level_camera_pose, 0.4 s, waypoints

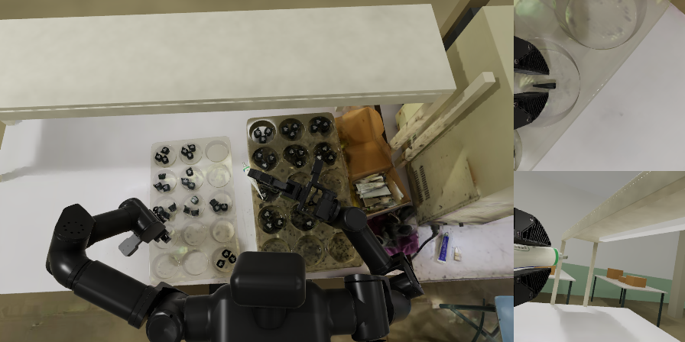R -14 1009 371, -91 -5 41, 2 99 17, 25. L -371 1365 238, 0 100 0, -71 0 71, 20. Camera 1406, 0 94 35, 100 0 0
R496752343409495541502599517025 L407841309500600500429500571020

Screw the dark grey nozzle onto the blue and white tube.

R496752343409495541502599517000 L407846310500600500429500570019
